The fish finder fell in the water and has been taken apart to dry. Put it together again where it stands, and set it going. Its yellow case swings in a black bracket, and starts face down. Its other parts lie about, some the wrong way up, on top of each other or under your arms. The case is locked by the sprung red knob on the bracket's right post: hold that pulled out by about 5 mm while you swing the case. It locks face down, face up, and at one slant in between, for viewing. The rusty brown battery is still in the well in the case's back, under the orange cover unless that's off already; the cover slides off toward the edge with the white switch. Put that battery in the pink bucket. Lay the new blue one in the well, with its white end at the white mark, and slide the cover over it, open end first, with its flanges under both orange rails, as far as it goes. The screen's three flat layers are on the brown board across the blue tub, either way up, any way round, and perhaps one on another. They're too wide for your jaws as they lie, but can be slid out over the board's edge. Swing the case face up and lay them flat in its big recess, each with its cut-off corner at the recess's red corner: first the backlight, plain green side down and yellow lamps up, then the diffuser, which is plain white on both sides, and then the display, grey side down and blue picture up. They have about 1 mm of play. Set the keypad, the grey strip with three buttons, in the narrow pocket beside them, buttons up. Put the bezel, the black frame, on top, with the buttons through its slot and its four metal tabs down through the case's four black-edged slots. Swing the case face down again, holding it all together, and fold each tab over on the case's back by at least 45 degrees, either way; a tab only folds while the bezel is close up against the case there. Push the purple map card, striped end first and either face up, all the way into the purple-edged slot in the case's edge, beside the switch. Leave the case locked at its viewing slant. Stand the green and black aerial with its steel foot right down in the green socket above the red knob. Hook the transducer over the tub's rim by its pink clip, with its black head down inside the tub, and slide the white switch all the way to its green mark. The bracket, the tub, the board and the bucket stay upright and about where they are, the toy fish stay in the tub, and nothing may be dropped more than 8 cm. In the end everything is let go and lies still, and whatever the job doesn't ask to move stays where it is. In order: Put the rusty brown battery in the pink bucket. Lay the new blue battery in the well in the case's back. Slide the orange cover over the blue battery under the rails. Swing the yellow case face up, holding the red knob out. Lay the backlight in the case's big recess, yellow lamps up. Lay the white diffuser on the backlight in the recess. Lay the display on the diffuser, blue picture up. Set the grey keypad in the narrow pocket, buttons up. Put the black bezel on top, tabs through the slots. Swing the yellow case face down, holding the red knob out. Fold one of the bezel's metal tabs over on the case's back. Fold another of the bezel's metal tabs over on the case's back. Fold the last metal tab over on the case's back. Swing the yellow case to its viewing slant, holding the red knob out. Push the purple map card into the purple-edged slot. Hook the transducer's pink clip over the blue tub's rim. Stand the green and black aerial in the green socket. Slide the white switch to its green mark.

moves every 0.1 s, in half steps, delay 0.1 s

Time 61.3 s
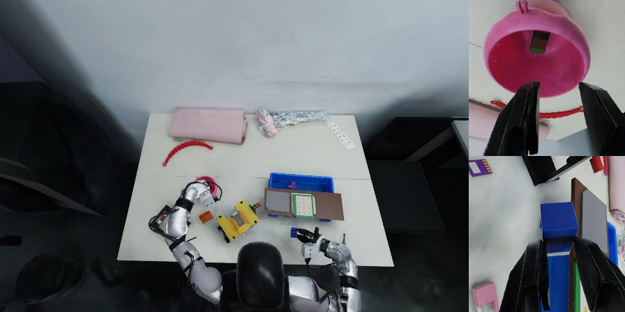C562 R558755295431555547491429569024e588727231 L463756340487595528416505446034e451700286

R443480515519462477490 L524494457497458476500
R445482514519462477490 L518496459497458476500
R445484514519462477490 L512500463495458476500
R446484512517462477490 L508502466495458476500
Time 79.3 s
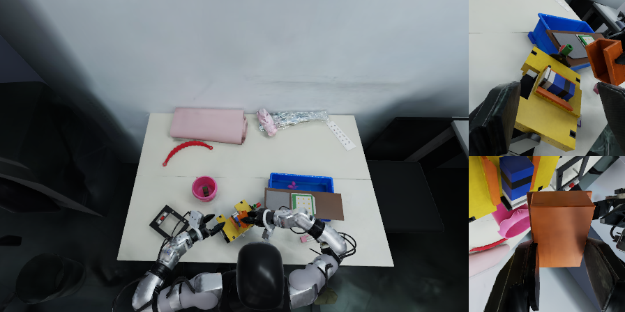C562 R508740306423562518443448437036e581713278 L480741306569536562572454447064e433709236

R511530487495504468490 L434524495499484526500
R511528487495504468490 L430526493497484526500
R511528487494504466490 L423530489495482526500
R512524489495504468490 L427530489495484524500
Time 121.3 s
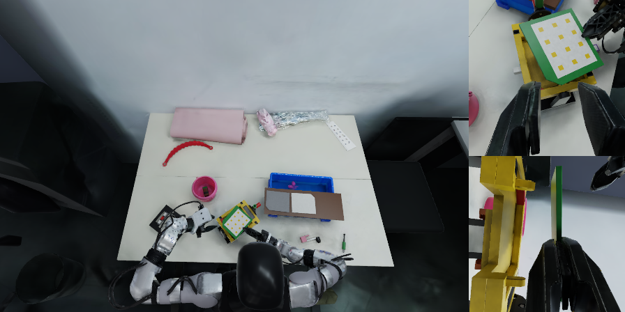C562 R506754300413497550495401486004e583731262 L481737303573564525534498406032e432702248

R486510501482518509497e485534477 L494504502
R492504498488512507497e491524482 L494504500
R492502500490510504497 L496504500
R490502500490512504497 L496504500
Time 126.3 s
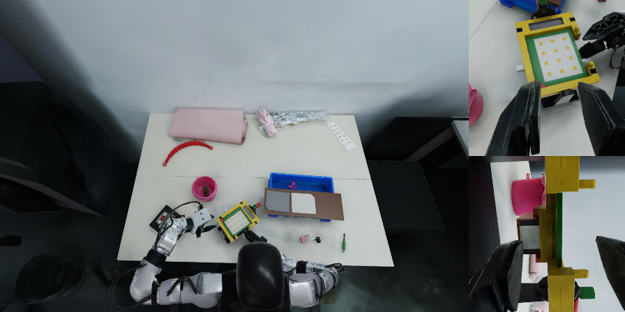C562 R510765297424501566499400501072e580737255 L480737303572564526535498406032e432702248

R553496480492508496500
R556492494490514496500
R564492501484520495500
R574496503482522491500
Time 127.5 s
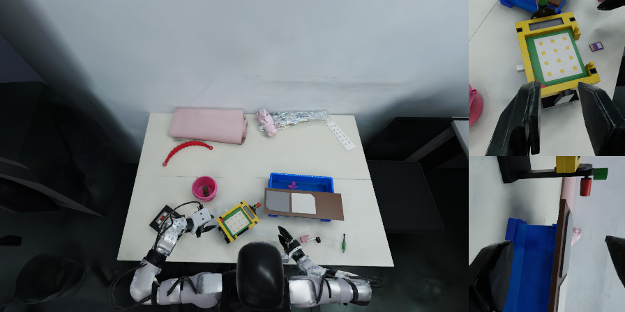C562 R547763298453532582488406531076e594712246 L480737303572564526535498406032e432702248

R579494527482524491500
R579498527480526491500
R581498530480526491500
R581500530482526491500
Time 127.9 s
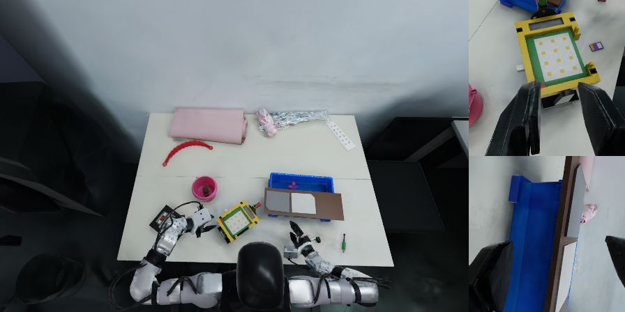C562 R560762303466544583487410542076e595704246 L480737303572564526535498406032e432702248

R559500521488518493500
R551500520490516494500
R549498520490514494500
R551496522490514492500
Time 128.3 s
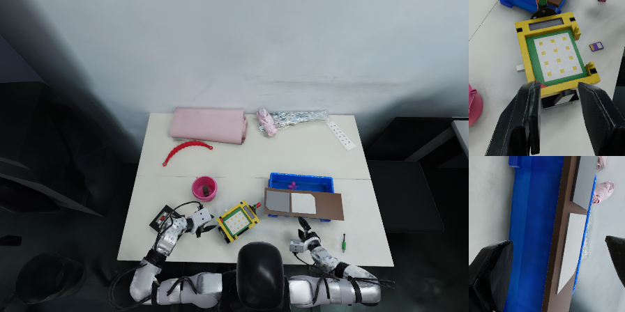C562 R568762306475551582489414550076e594700247 L480737303572564526535498406032e432702248

R545496518492512494500
R539496514494512494500
R535496512496510494500
R531494513498508494500
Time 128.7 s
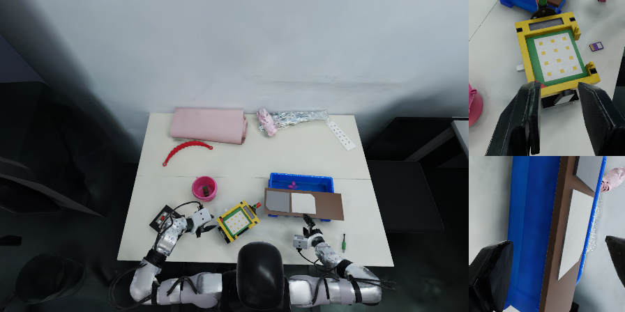C562 R573762308480555581489417555076e594698247 L480737303572564526535498406032e432702248

R529494513498508496500
R529494513498508496500
R529494513498508496500
R529494513498508494500
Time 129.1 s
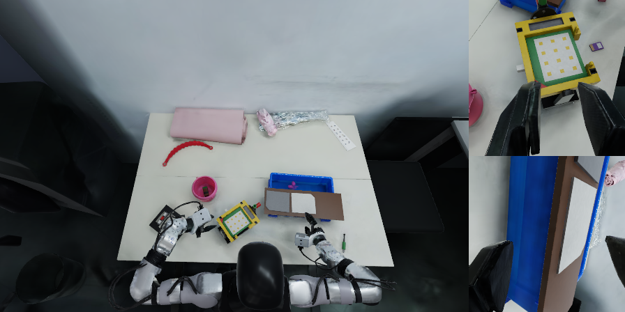C562 R574762309482557580490418556076e594698247 L480737303572564526535498406032e432702248

R524492509500506496500
R520492507500506496500
R518492507
R514494507
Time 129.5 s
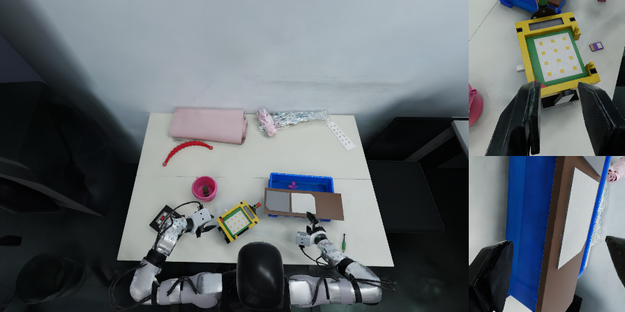C562 R576762309483558580490419557076e594697247 L480737303572564526535498406032e432702248

R514494507
R514494505
R512494505
R508496504
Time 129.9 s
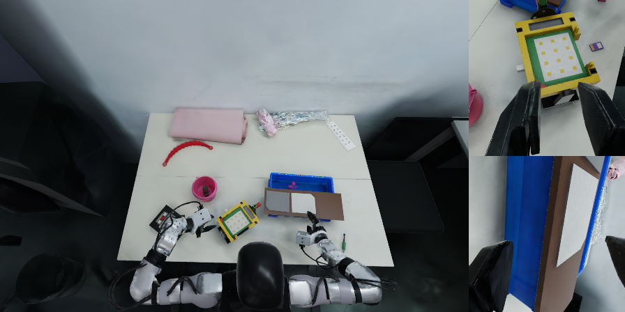C562 R577762310485558580490419557076e594697247 L480737303572564526535498406032e432702248

R504498502
hold
hold
R497514526502498500500
R492530550
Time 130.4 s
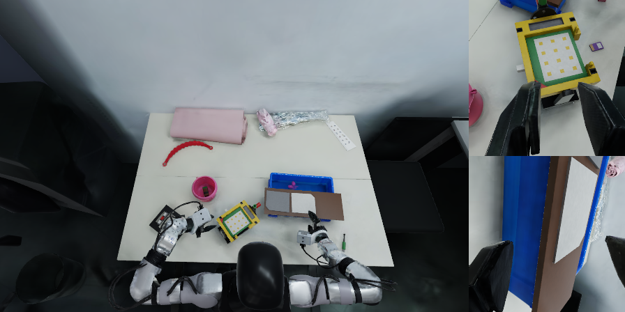C562 R577762311485558580491419557076e594700248 L480737303572564526535498406032e432702248

R489536561
R500534546502498494500
R499538532500496494500
R501538516
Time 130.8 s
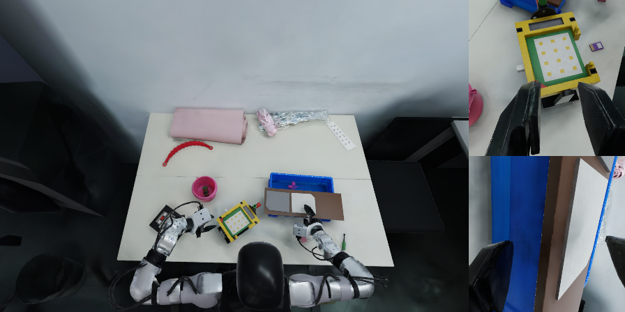C562 R576769320485557581491418557076e594709251 L480737303572564526535498406032e432702248

R502536506
R498522500
R496512498
R491510482
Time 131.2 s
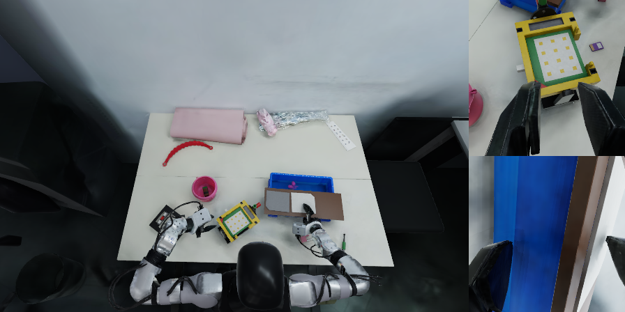C562 R576772321484557581490418556077e594713251 L480737303572564526535498406032e432702248

R490510466
R490510454
R488510450
R486510449
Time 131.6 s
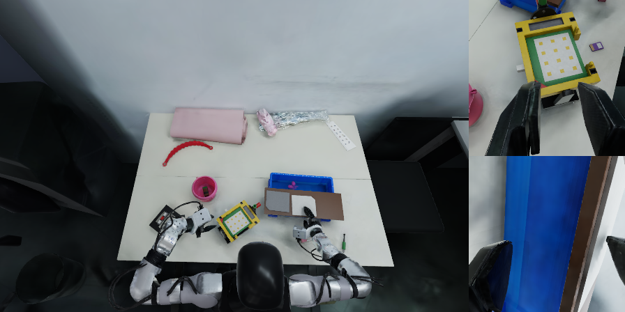C562 R576772316485556581489417555077e594711250 L480737303572564526535498406032e432702248

R488510448
R490510462
R491510478
R491492488
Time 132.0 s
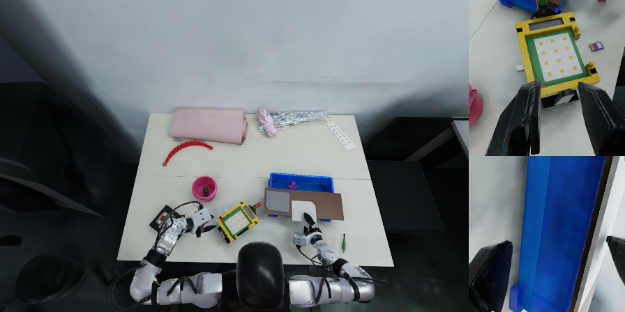C562 R575772311485556581489417555077e595707248 L480737303572564526535498406032e432702248

R494472490
R492472492508508502500
R488480499522518503500
R488492499532526503500
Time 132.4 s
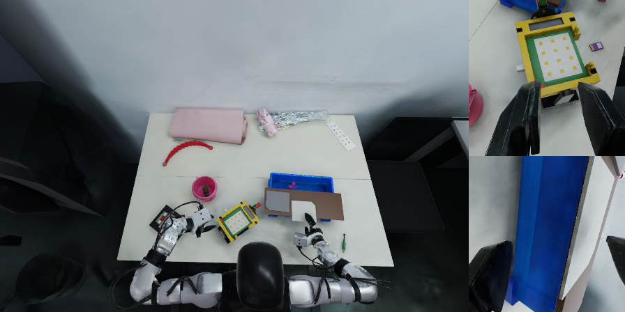C562 R574768310490551585492414550077e594709247 L480737303572564526535498406032e432702248

R492490500534528498500
R494490498534528496500
R494490498534526496500e485572479
R494490496534526496500e479576477
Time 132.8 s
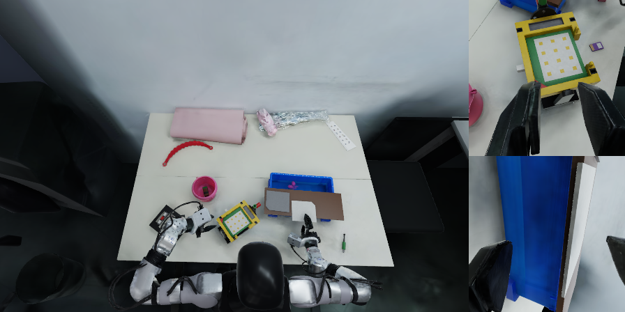C562 R574769309505537593500407537077e593718245 L480737303572564526535498406032e432702248

R494480504538524494500
R496476506538524492500
R494482502536524494500
R496484500536526494500
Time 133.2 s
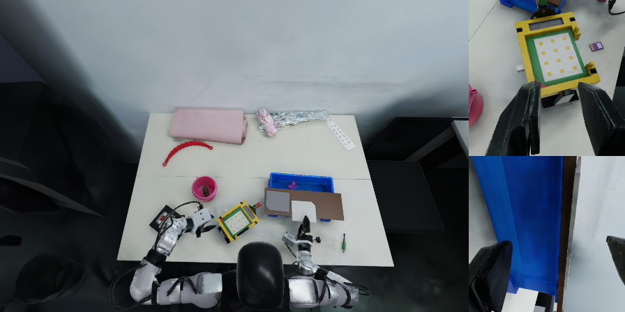C562 R573767310521517596503402517077e587730243 L480737303572564526535498406032e432702248

R494484498536526494500
R496486498524516495500
R496488498514506495500
R494490498506498498500
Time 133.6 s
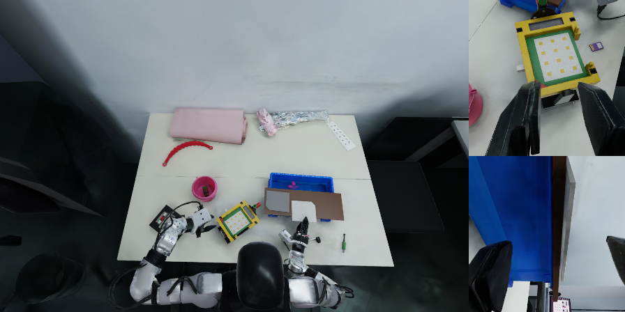C562 R574766311533503594501400503077e582738242 L480737303572564526535498406032e432702248

R490494498
R488494499
R488494499
R490496498
